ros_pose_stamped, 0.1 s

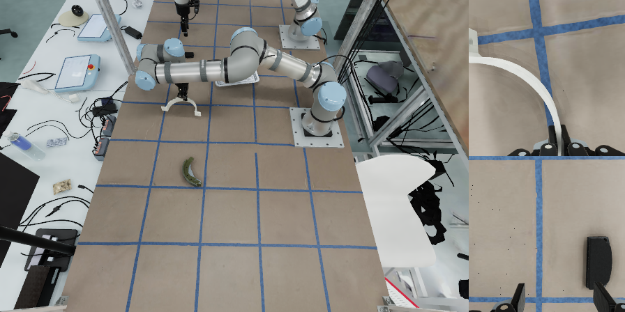R 714 -221 114, -1 0 -100, -1 100 0, 70. L 681 240 47, 0 0 -100, -13 -99 0, 8. Camera 453 1113 1007, -3 -49 -87, -100 -1 4
right_pose: {position: {x: 0.7141, y: -0.2206, z: 0.1137}, orientation: {x: 0.004, y: -1.000, z: 0.001, w: 0.003}}
right_gripper: {position: 0.0696}
left_pose: {position: {x: 0.6814, y: 0.2398, z: 0.0470}, orientation: {x: 0.998, y: -0.068, z: -0.002, w: 0.000}}
left_gripper: {position: 0.0077}

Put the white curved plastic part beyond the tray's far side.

right_pose: {position: {x: 0.7141, y: -0.2205, z: 0.1137}, orientation: {x: 0.004, y: -1.000, z: 0.001, w: 0.003}}
left_pose: {position: {x: 0.6824, y: 0.2406, z: 0.0250}, orientation: {x: 0.998, y: -0.068, z: 0.000, w: 0.000}}
left_gripper: {position: 0.0000}
